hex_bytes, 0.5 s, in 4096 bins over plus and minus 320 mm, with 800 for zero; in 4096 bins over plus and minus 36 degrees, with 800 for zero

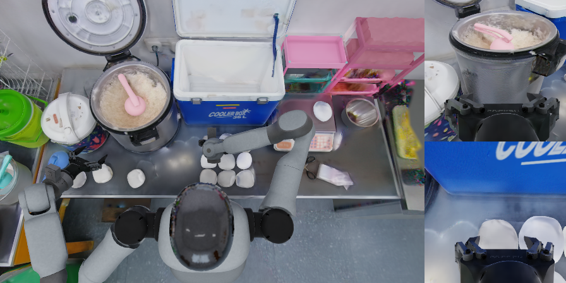R 9 1262 446, -2 90 44, 100 0 3, 84. L -483 1023 318, 29 57 76, 93 2 -37, 102. Camera 1308, 1 94 33, 100 -1 0

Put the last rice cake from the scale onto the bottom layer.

8EAB807508FB93C5D42E3800800800800800800000
